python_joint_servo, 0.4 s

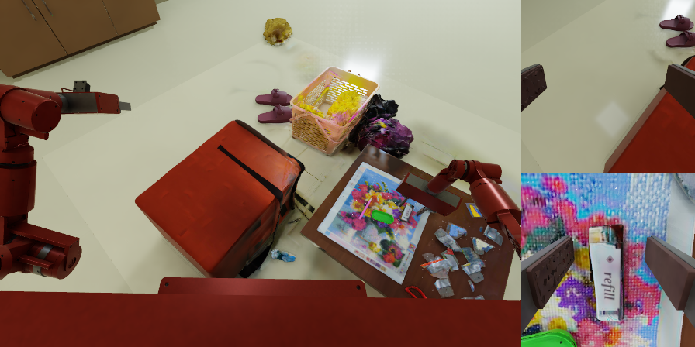R joints 147 -66 -120 -16 35 62 23, 559 -546 16, 14 -12 -98, -61 -80 1, 56. L joints -119 -82 107 -116 0 96 -20, 646 419 407, 75 2 -66, 3 -100 0, 94. Torso joints 229. Base. Camera 113 -5 841, 59 2 -81, 2 -100 -1
right.servo_j([2.567, -1.155, -2.099, -0.277, 0.618, 1.090, 0.402])
right.gripper.move(0.056)
left.servo_j([-2.086, -1.439, 1.867, -2.018, -0.004, 1.668, -0.342])
left.gripper.move(0.094)
torso.move(0.229)
base.move(0.000, 0.000, 0.000)

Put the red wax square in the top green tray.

right.servo_j([2.543, -1.094, -2.089, -0.516, 0.609, 1.263, 0.477])
right.gripper.move(0.058)
